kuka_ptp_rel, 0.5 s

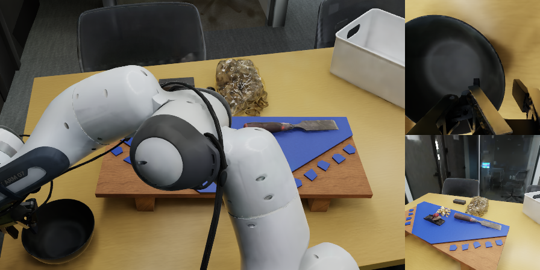R joints 29 34 39 -95 -28 109 75, 318 537 76, 0 -19 -98, -5 98 -19, 44. Camera -253 185 920, 70 -9 -71, -13 -99 0

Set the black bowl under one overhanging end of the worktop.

PTP_REL {A1 0.10, A2 0.10, A3 -0.24, A4 -0.37, A5 -0.20, A6 0.49, A7 0.21}
GRIP(4.5)
